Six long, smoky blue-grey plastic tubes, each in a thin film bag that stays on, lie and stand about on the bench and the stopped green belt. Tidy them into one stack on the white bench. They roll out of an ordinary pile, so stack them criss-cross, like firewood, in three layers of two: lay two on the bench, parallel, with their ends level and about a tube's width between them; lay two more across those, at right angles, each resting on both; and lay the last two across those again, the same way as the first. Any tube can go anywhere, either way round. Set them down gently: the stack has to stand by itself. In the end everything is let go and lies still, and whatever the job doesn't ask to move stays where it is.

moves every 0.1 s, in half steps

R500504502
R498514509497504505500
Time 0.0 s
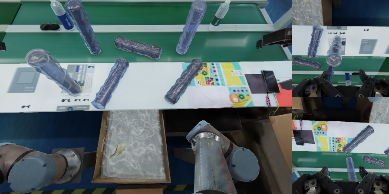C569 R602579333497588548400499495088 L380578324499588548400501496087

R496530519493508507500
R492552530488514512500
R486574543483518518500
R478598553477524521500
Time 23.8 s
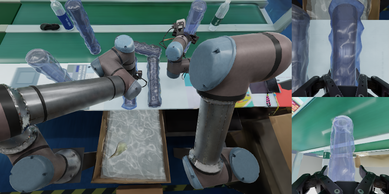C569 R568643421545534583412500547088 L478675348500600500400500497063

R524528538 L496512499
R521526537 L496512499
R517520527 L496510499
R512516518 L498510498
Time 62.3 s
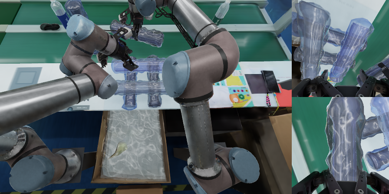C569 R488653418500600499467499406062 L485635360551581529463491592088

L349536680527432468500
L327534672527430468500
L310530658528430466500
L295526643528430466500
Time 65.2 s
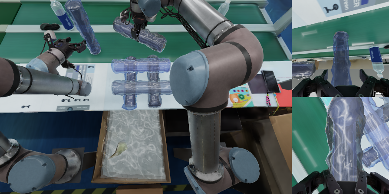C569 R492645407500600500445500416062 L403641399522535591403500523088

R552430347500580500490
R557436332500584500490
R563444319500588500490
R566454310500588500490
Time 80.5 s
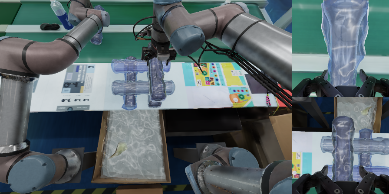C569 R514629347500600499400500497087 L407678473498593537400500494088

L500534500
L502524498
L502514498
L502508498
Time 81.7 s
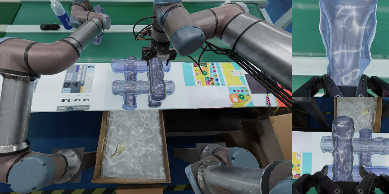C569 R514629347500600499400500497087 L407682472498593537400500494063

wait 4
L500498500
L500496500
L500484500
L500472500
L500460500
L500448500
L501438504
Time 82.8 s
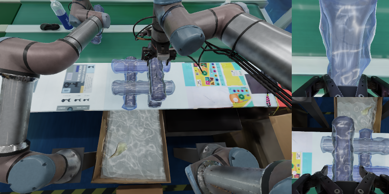C569 R514629347500600499400500497087 L407679472498593537400500494063

L501446504
L501446504
L500446502
L500442502
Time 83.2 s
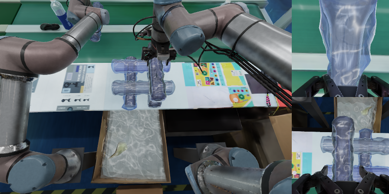C569 R514629347500600499400500497087 L407674472498593537400500494063

L500440502
L500438502
L500446502
L500458502
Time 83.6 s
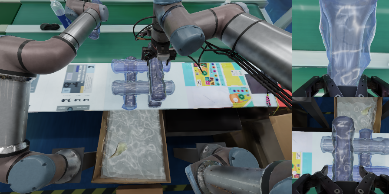C569 R514629347500600499400500497087 L407669472498593537400500494063

L500468502
L501478504
L501482504
L500486502
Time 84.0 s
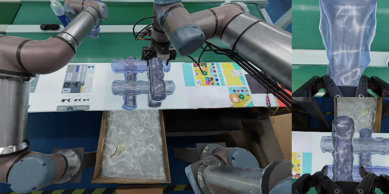C569 R514629347500600499400500497087 L407667472498593537400500494063

L500490502
L500496500
hold
hold
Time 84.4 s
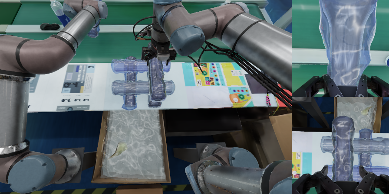C569 R514629347500600499400500497087 L407665472498593538400500494063

hold
L500504500
L500506500
L500504500
L500504500
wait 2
R529494503
R601482507
R696468505
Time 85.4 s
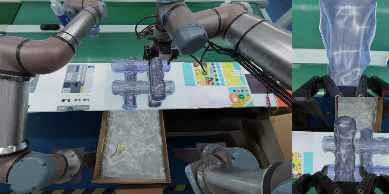C569 R518628347500600500400500497087 L407666472498593537400500494063

R781460489
R743466484
R761470460
R743476441
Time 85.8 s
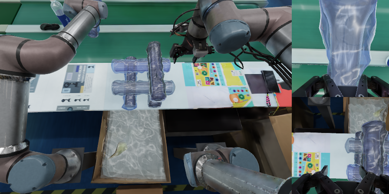C569 R549623346500600500400500497087 L407666472498593537400500494063

R706484440
R647490451
R589496467
R547500479
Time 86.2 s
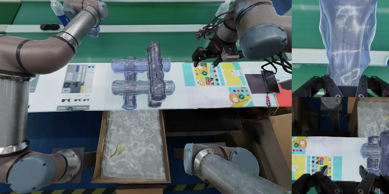C569 R569622340500600500400500497087 L407666472498593537400500494063

R522500490
R509502494
hold
R494500501
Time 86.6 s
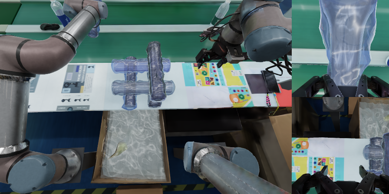C569 R572622339500600500400500497087 L407666472498593537400500494063

R493500503
R491500504
R493500503
R495500505
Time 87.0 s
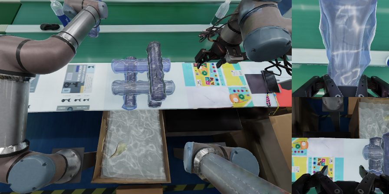C569 R571622339500600499400500497087 L407666472498593537400500494063

R499498504
hold
hold
hold
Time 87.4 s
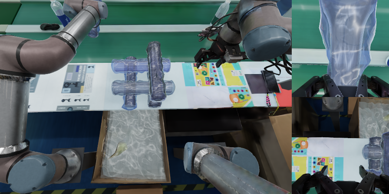C569 R571622339500600499400500497087 L407666472498593537400500494063

L509496496
L534486485
L573472466
L617454443498500500490
L660436412
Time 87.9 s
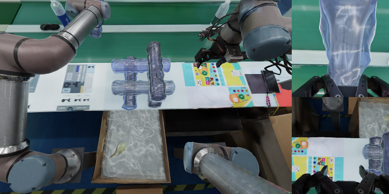C569 R571622339500600500400500497087 L415663469498593537400500494063

L699422378
L661436396
L678430366498500500490
L690424333
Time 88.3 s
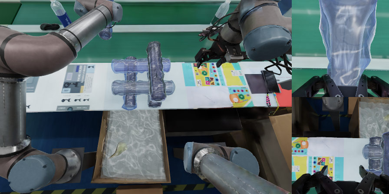C569 R571622339500600500400500497087 L436654455498593536400500494063

L652440359
L665434322
L667432287498502500490
L633448322
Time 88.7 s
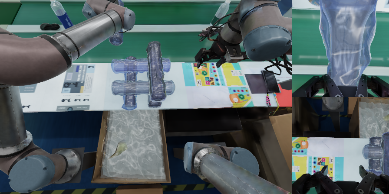C569 R571622339500600500400500497087 L457646435498593536400500494063

L634446287
L623450259
L595462303
L585466274502502500490
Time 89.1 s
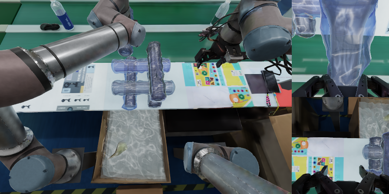C569 R571622339500600500400500497087 L472640409498594535400500495063

L568474259
L548482305
L535488292504502501490
L521496288
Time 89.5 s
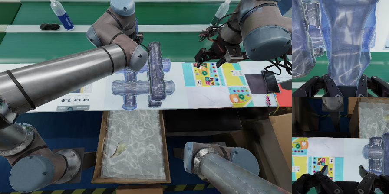C569 R571622339500600500400500497087 L479637383498593536400500496063

L507504281
L494510287504502501490
L484516312
L481518347504502499490
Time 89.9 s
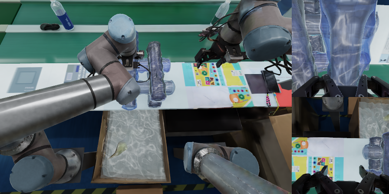C569 R571622339500600500400500497087 L479637358498593538400499497063

L481516390
L486512429
L491508461
L496504480
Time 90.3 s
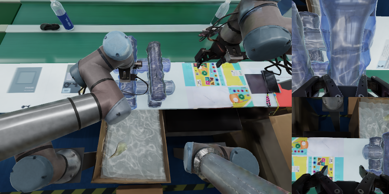C569 R571622339500600499400500497087 L477639347499592539400500497063

L498502490
L499502496
hold
hold
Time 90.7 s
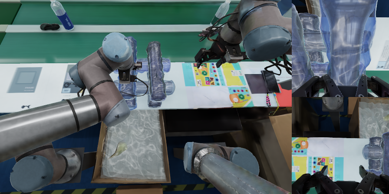C569 R571622339500600499400500497087 L477639347499592539400500497063

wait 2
L500512500
L500524500
L500536500
L500544500
L500536500
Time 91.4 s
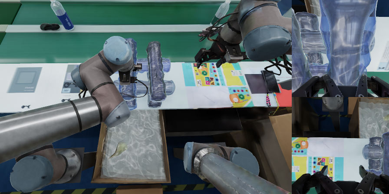C569 R571622339500600499400500497087 L477643346499592539400500497063

L500528500
L500520500
L500512500
L500508500
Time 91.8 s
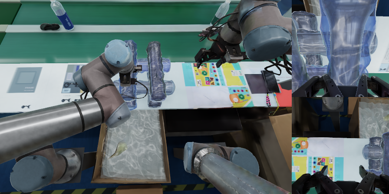C569 R571622339500600499400500497087 L477645346499592539400500497063

L500506500500500500525
L500504500500500500525
L500502500500500500525
L500502500500500500525
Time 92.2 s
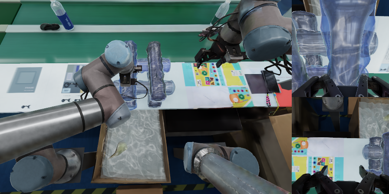C569 R571622339500600499400500497087 L477645347499592539400500497074

L500502500500500500523
L500502500500500500505
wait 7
L500498500
hold
L500494500
L500492500
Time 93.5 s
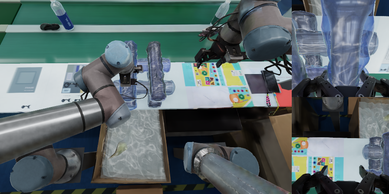C569 R571622339500600499400500497087 L477646346499592539400500497088

L500480500
L500468500
L500460502
L502454502
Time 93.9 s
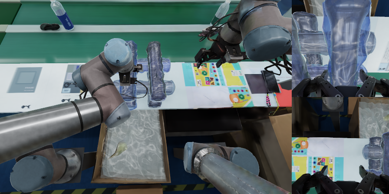C569 R571622339500600499400500497087 L477643346499592539400500497088

L502450502
L502448502
L500446500
L500448500
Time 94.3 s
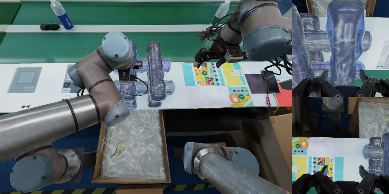C569 R571622339500600499400500497087 L477637346499592539400500497088

L500448500
L500448500
L500446502
L500446502
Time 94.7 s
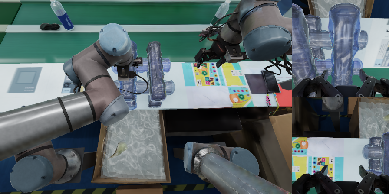C569 R571622339500600499400500497087 L477631346499592539400500497088

L502446502
L500446500
L500446500
L500448500
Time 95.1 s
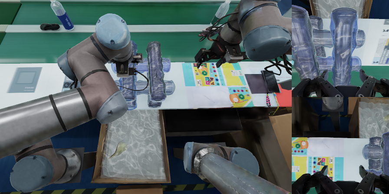C569 R571622339500600499400500497087 L477625346499592539400500497088

L500460500
L500472500
L500482502
L500490502
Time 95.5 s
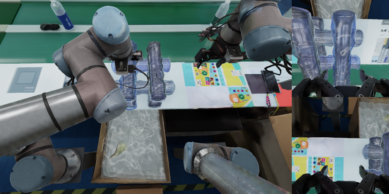C569 R571622339500600499400500497087 L477622346499592539400500497088

L502494502
hold
hold
hold
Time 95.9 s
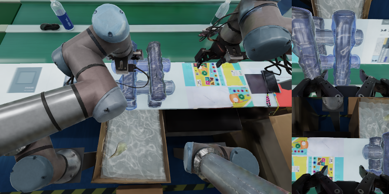C569 R571622339500600499400500497087 L477621347499592539400500497088

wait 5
L498504498
hold
hold
hold
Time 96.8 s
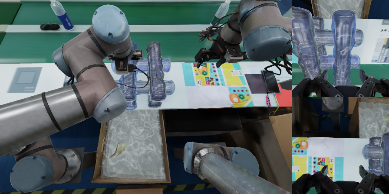C569 R571622339500600500400500497087 L477621347499592539400500497088

hold
hold
hold
hold
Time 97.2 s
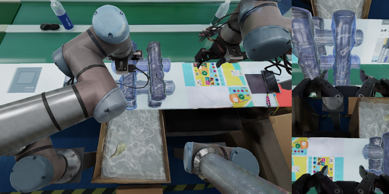C569 R571622339500600500400500497087 L477621346499592539400500497088

done
